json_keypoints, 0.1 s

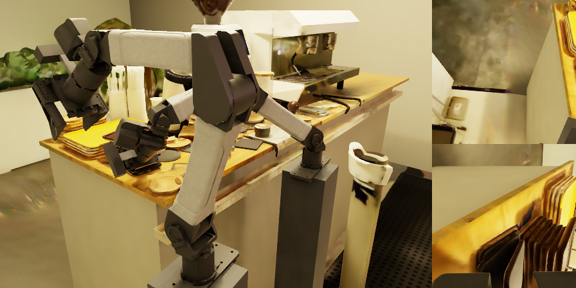R 409 44 55, 77 -21 -60, 58 -14 80, 7. L 341 311 233, 77 0 -64, 0 -100 0, 74. Camera -338 736 481, 53 -77 -36, -82 -57 0
{"right": {"points": [316.5, 69.5, 126.7, 401.3, 46.0, 44.1, 416.9, 42.3, 65.3]}, "left": {"points": [248.8, 310.9, 309.9, 341.2, 263.8, 233.3, 341.0, 357.7, 233.0]}}

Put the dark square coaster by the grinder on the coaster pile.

{"right": {"points": [322.8, 69.6, 128.9, 409.3, 46.3, 48.4, 421.0, 43.2, 64.3]}, "left": {"points": [248.8, 310.8, 309.7, 341.1, 263.7, 233.1, 341.0, 357.7, 232.8]}}
